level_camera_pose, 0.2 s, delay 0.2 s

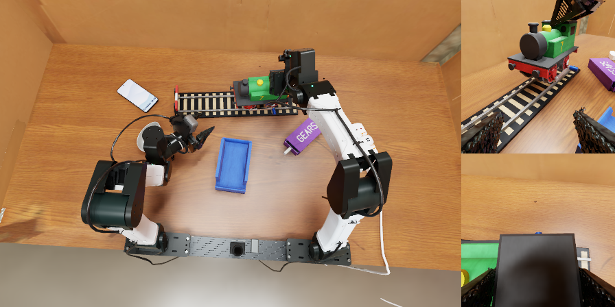R 170 725 490, -15 73 67, 99 8 13, 62. L -78 763 353, 75 14 65, 65 1 -76, 56. Camera 901, 1 95 31, 100 -1 0
R543681373485573567599508513062 L480691338575514565565501424056

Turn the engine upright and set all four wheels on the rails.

R548685375497572569600500505045 L480691338575514564565501424056
